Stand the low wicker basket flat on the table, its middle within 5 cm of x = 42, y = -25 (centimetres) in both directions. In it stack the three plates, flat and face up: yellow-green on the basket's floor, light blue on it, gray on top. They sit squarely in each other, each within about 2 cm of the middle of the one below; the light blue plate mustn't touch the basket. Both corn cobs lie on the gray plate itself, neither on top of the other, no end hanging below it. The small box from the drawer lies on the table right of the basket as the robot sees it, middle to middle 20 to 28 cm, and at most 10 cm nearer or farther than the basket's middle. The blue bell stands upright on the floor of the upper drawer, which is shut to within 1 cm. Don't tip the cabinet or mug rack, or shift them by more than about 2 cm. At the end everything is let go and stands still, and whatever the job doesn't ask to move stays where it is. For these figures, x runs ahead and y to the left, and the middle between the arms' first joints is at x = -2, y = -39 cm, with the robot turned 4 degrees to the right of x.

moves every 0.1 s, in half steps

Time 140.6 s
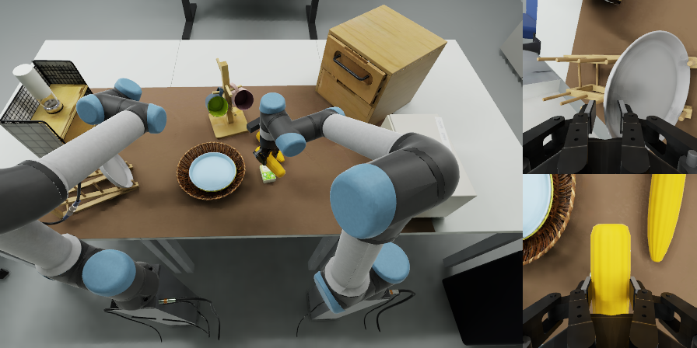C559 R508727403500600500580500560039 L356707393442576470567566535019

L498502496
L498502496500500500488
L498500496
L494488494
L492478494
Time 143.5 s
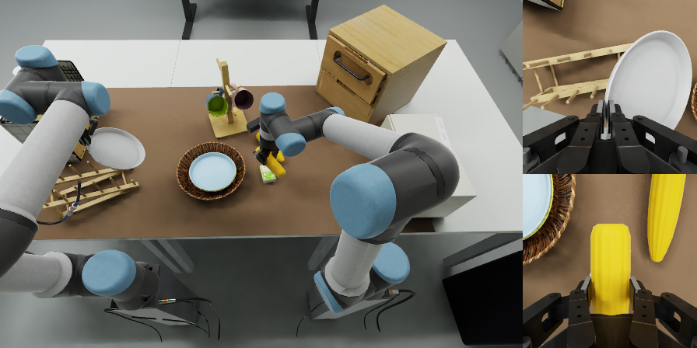C559 R508727403500600500580500560039 L358685391493599492595510529005

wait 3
L506508504500500498496
L524524518502502494496
L552548537506502488496
L587578557510504480496
L623606574514506472496
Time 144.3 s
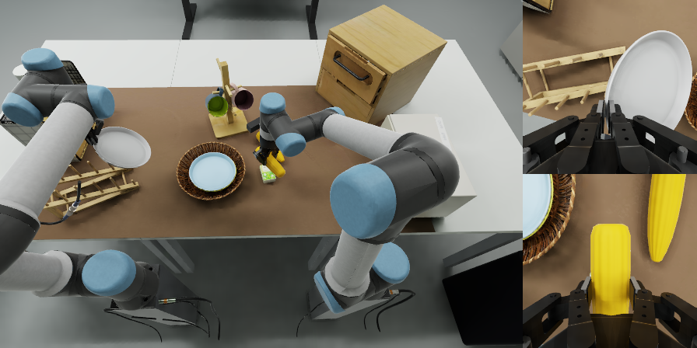C559 R508727403500600500580500560039 L363689395497600494596505529005

L657628580516508464496
L685642578519510456496
L705648567519512452496
L663616546512510462496
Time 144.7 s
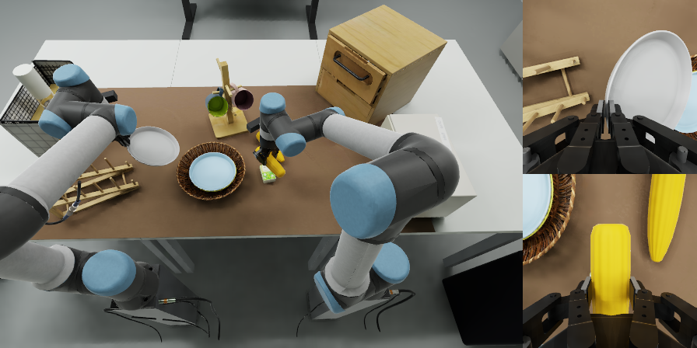C559 R508727403500600500580500560039 L383705405513599502596487525005

L672612530513510458496
L676608512511512456496
L686608494511514452496
L690602478509516452496
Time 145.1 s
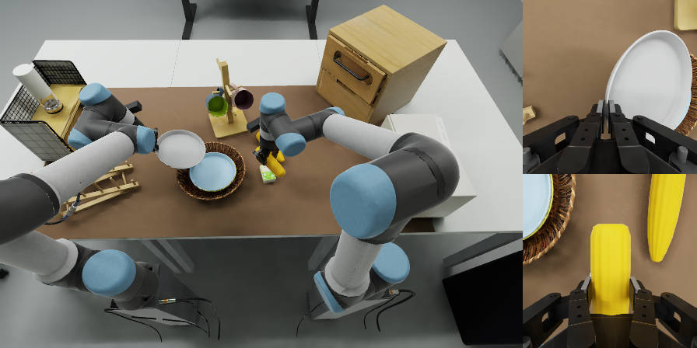C559 R508727403500600500580500560039 L404717408531595507593468519005

L679590462509518454496
L657574452507518458496
L629556450504516464496
L593540457502512474496
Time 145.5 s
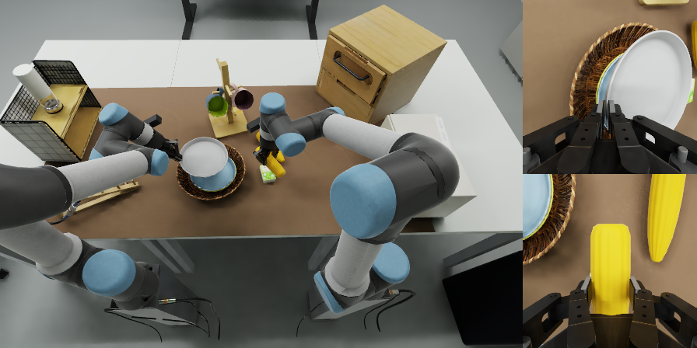C559 R508727403500600500580500560039 L421726405546588508587453512005

L560526469500508482496
L534516478498504490496
L518512486
L510508492
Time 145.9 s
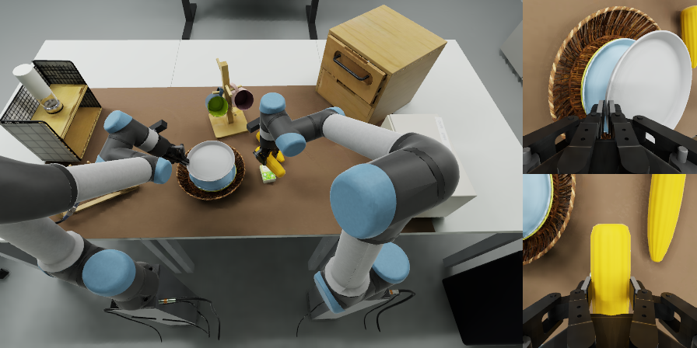C559 R508727403500600500580500560039 L428728401553585507584447509005

L506506494
L504506496
L504506496
L502504498
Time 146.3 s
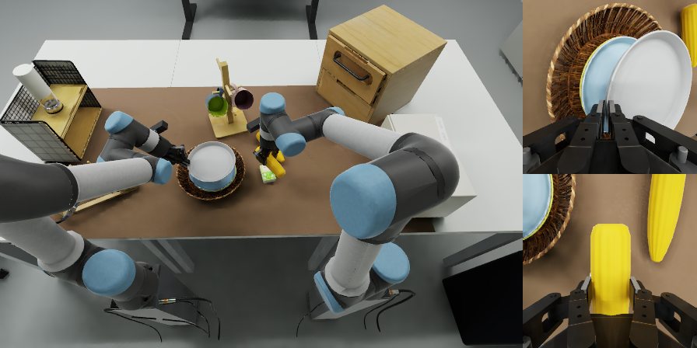C559 R508727403500600500580500560039 L429729401553584506584446510005

hold
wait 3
L500510500
L500522500
L500534500
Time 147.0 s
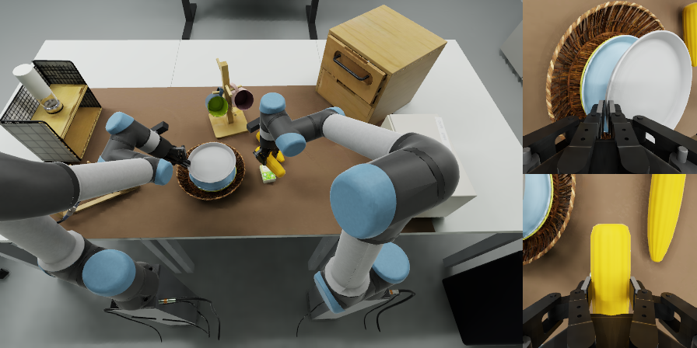C559 R508727403500600500580500560039 L429730401553584506584446510005

L500542500
L500546500500500498496
L500548500
L500550500
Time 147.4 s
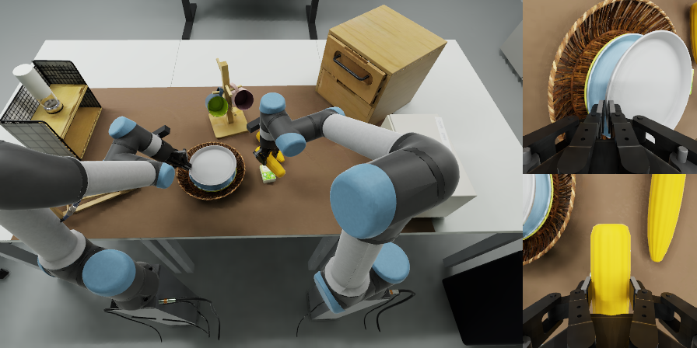C559 R508727403500600500580500560039 L429736400554584506584446510005

L498544500
L498532500500498498514
L496520500500498498513
L496512502500498498513
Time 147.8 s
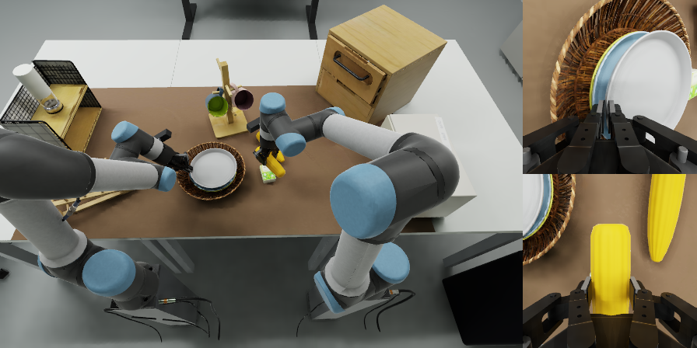C559 R508727403500600500580500560039 L429740400554584506583446510009

L496506502500500498513
L496502502
hold
hold
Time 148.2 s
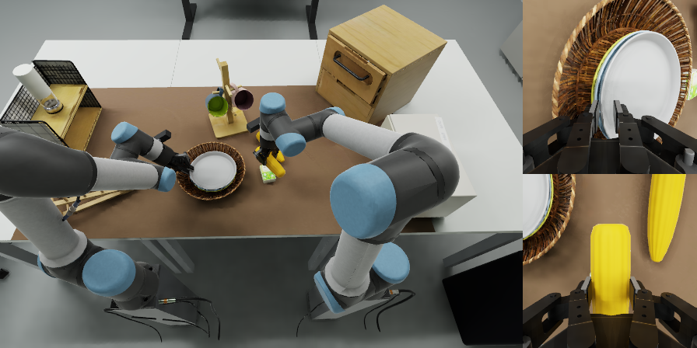C559 R508727403500600500580500560039 L429741400555584505583445510018

hold
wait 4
L496490500
L488480498
L482470498
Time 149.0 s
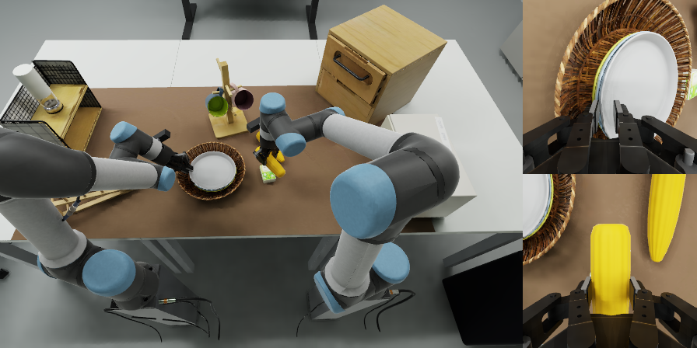C559 R508727403500600500580500560039 L428740400555584505583445510018

L480466498
L472466498502500500508
L466470498502500500508
L462474496502500500508
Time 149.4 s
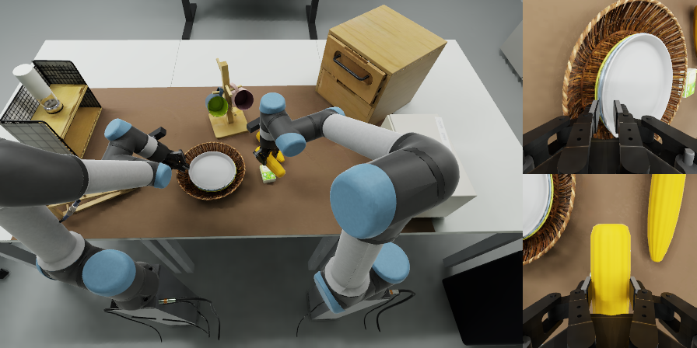C559 R508727403500600500580500560039 L425736400555584505583445510021

L458476495502500500508
L456478495
L454478495
L464482498
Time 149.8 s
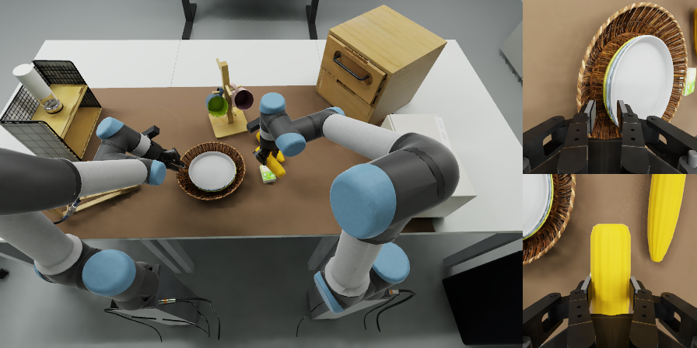C559 R508727403500600500580500560039 L420734400555584506583445510026

L464482498
L464482496
L460482495
L458480495
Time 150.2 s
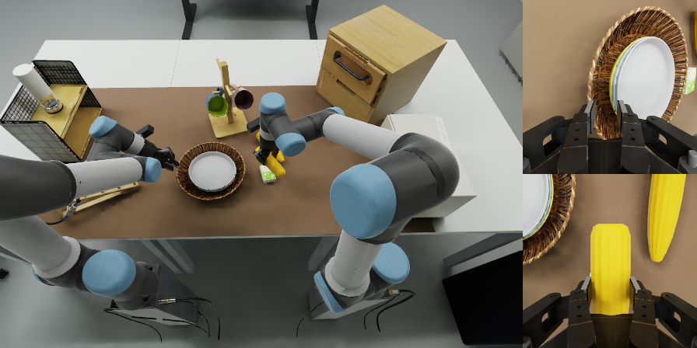C559 R508727403500600500580500560039 L416732399555584506583445510026

L460480495
L462480496
L464482496
L468484498
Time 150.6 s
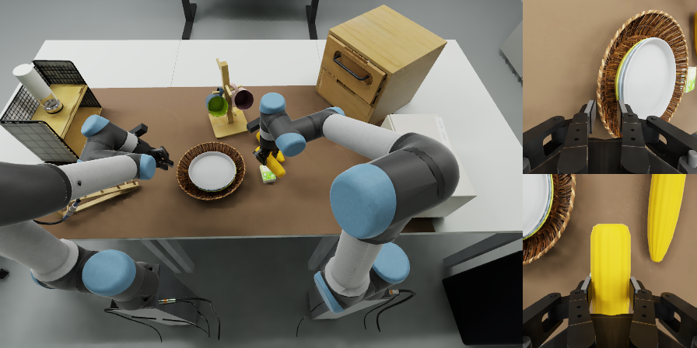C559 R508727403500600500580500560039 L411730399555584506583445510026

L470486498
L472486498
L476488498
L478488498
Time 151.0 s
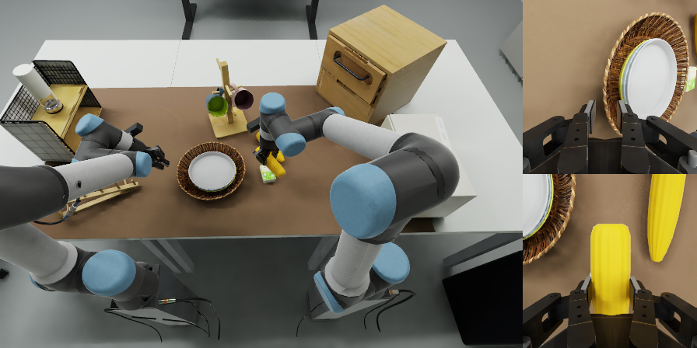C559 R508727403500600500580500560039 L407729398555584506583445510026

L480488498
L482490498
L484490498
L486490500
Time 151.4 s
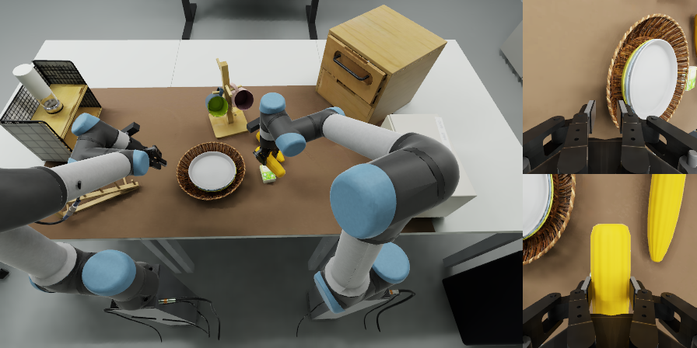C559 R508727403500600500580500560039 L405728398555584506583445510026

L486492500
L488492500
L488492500
L490492500
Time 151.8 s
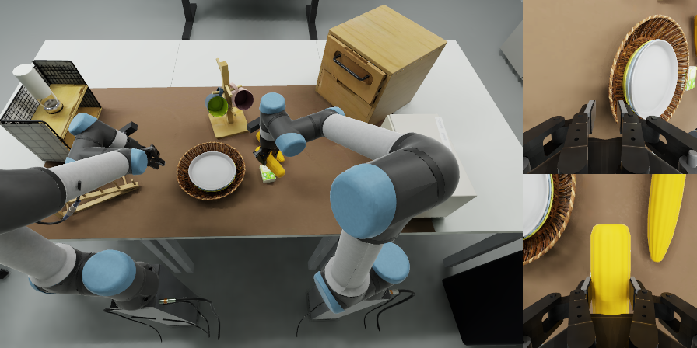C559 R508727403500600500580500560039 L404727398555584506583445510026

L492492500
L492494500
L492494498
L492494498
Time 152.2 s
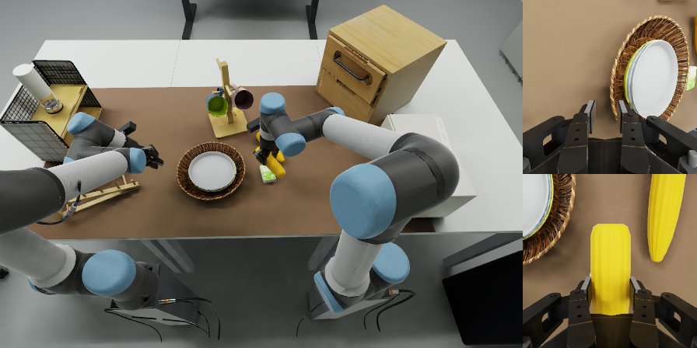C559 R508727403500600500580500560039 L403727398555584506583445510026

L492494498
L492494500
L492494500
L492494500
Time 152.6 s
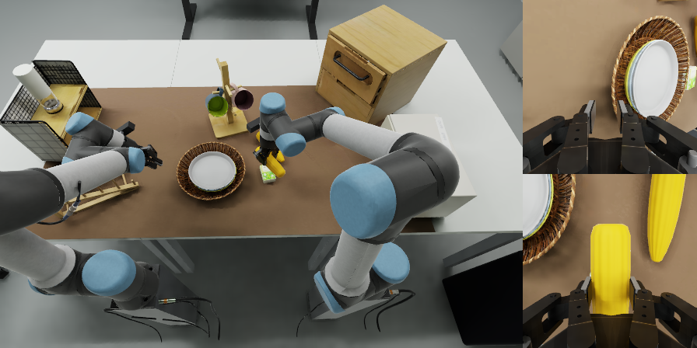C559 R508727403500600500580500560039 L402727398555584506583445510026

L492494500
L494494500
L496494500
L498496500
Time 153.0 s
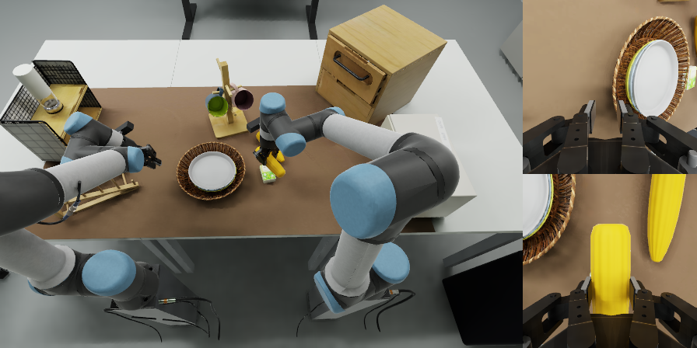C559 R508727403500600500580500560039 L401726398555584506583445510026

L498496500
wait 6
R484500504
R440498513
R374496520
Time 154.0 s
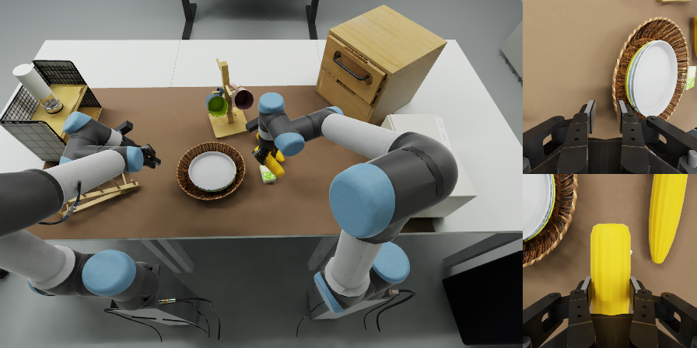C559 R507727404500600500580500560039 L401726398555584506583445509026

R300498521
R232504510
R274506503
R248514481
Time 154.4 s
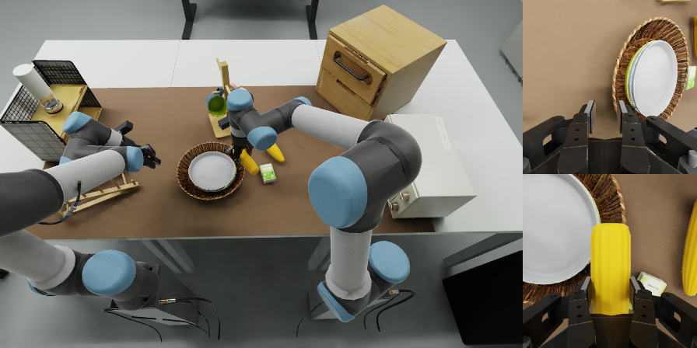C559 R480727406500600500580500560039 L401726398555584506583445509026

R245520459
R298518461
R307522451
R347520454
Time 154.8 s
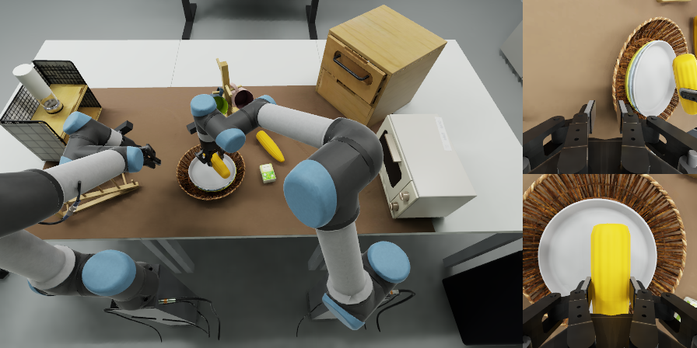C559 R454729402500600500580500560039 L401726398555584506583445509026

R392516465
R430510475
R462506486
R480504492
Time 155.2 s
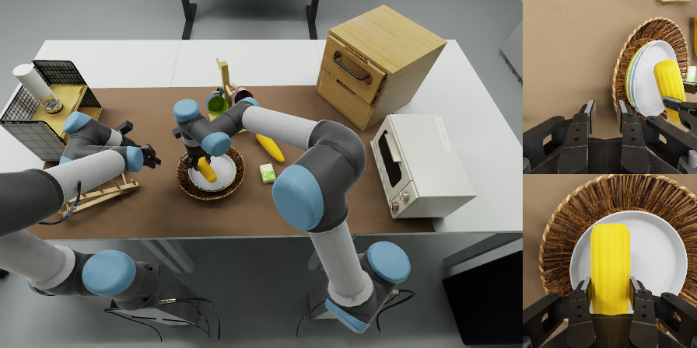C559 R444730399500600500580500560039 L401726398555584506583445509026

R490504496
R494504498
R496502500
hold
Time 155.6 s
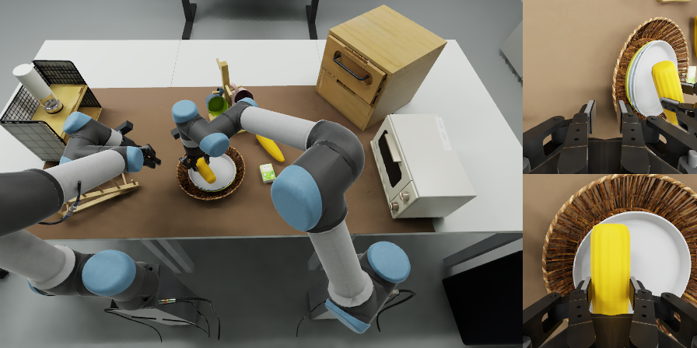C559 R443730398500600500580500560039 L401726398555584506583445509026

hold
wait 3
R504512498
R506524498
R508534496
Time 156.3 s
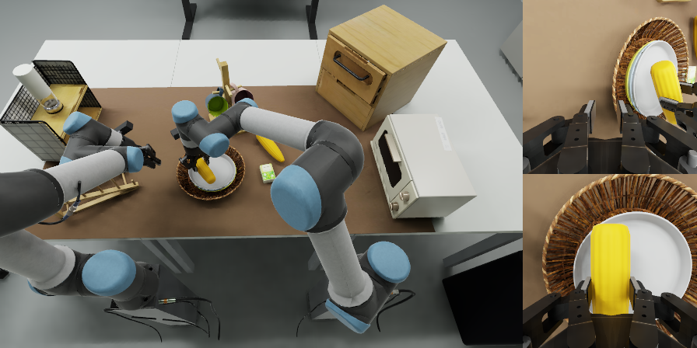C559 R443731398500600500580500560039 L401726398555584506583445509026

R510544496
R508540496
R508544498
R506546498
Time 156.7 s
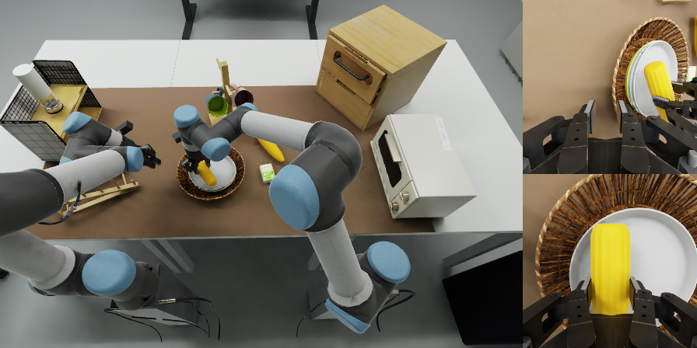C559 R443736398500600500580500560039 L401726398555584506583445509026

R506548500
R506552500
R506544500
R506532500500500500514
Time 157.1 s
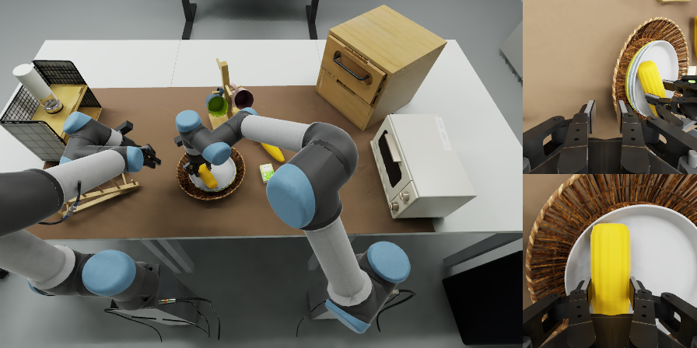C559 R443741398500600500580500560039 L401726398555584506583445509026

R506522500500500500513
R506518498498500500513
R506516498498500498513
R506516498498500498513
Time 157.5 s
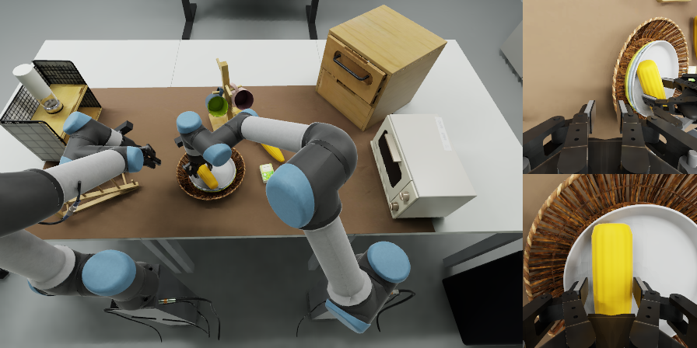C559 R443742398499600500580500560052 L401726398555584506583445509026

R506512498
R506508498
R506506500
R504504500
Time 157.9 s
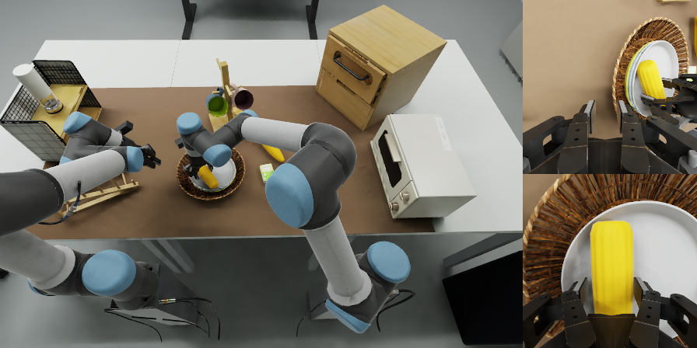C559 R444743398500600500580500560052 L401726398555584506583445509026

hold
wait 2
R500486502
R500474500
R498462500
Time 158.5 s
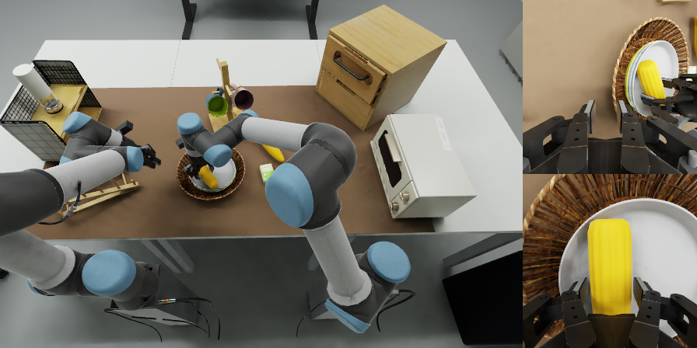C559 R444743397501600499580500560052 L401726398555584506583445509026

R498450502
R496442502
R496440502
R496438504502500502516
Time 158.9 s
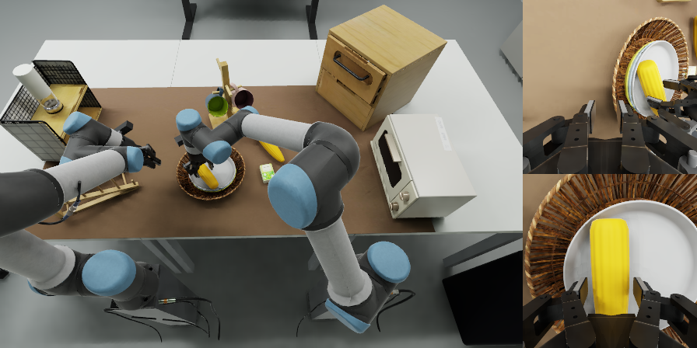C559 R445738397501600499580500560052 L401726398555584506583445509026

R496438504502500502516
R496436504502500502516
R496436504502500502516
R496436502502500502509
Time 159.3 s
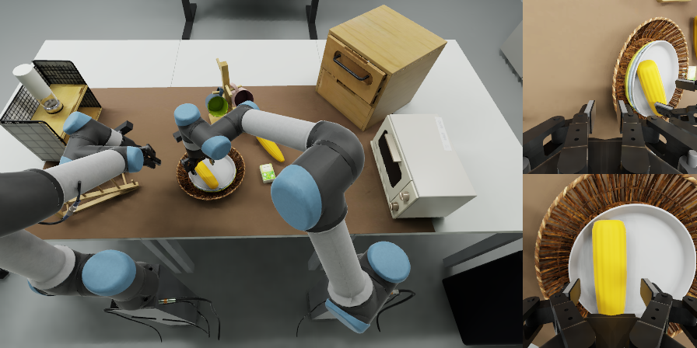C559 R445733397501600499580500560068 L401726398555584506583445509026

R496446502
R496458502
R494468502
R494476502
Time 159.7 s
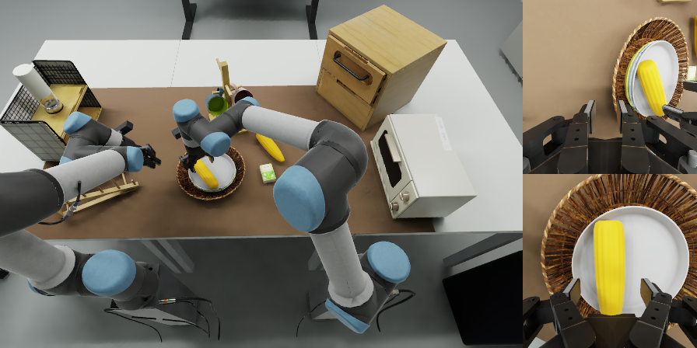C559 R445729397501600499580500560068 L401726398555584506583445509026

R494480502
R496484502
R496488502
R498494500
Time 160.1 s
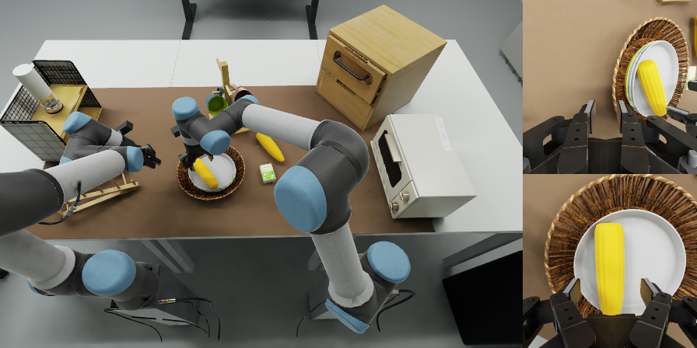C559 R444727398500600500580500560068 L401726398555584506583445509026

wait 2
R500504498
R500504498
R500504498
R500504498
R500504500
R500504500
R502504500
R530506520498502500500
R605508569498508500500
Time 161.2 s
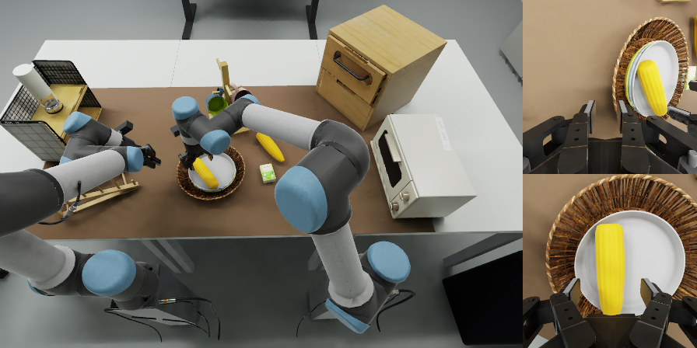C559 R445727398500600500580500559068 L401726398555584506583445509026

R704512621500514500500
R693508613500514500500
R756510627500518500500
R699506591500514500500
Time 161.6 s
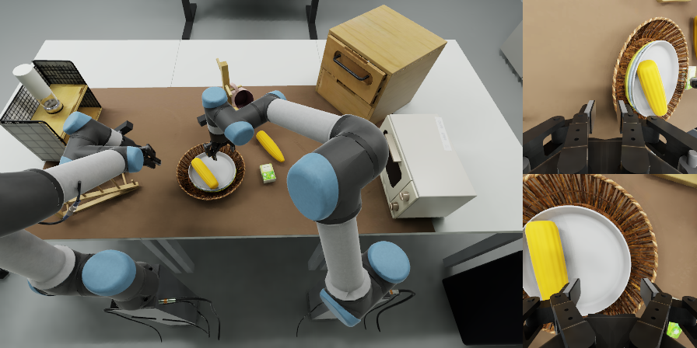C559 R468728412500600500584500554068 L401726398555584506583445509026

R727510585500516500500
R701508567500514500500
R653506546500510500500
R602502529
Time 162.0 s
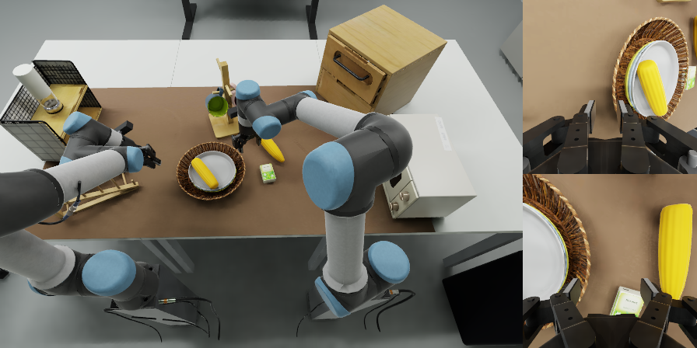C559 R491730420500600499587500549068 L401726398555584506583445509026

R558500515
R530498508
R516498504
R510498502
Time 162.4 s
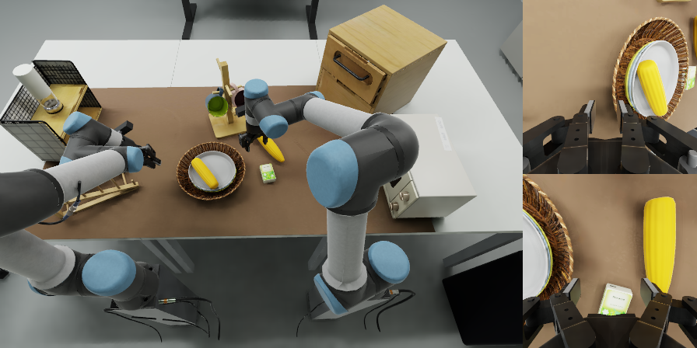C559 R496730421500600499588500548068 L401726398555584506583445509026

R506498502
hold
hold
hold
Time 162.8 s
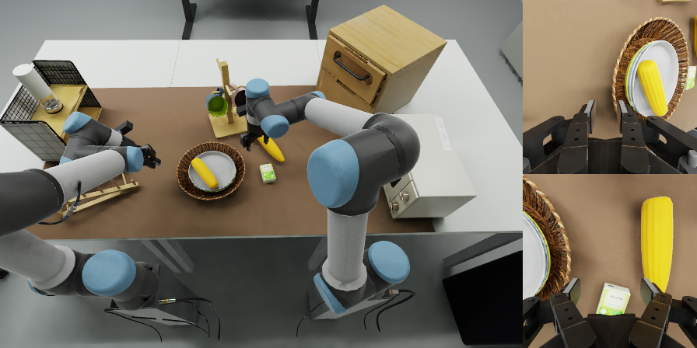C559 R497729422500600499587500549068 L401726398555584506583445509026

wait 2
R530516532
R591548587
R625564614
R613558599
R583544571
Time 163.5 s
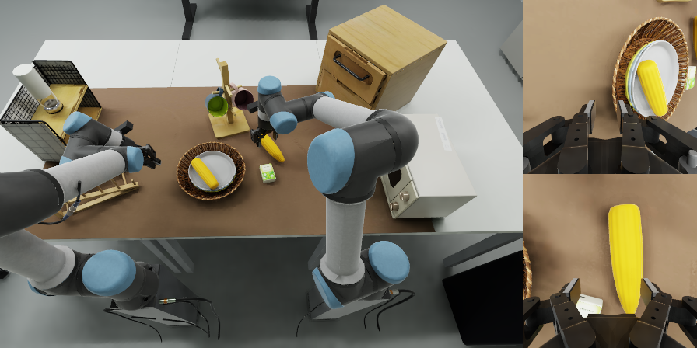C559 R508735432500600500587500549068 L401726398555584506583445509026

R547526541
R524516522
R510510512
R504506506
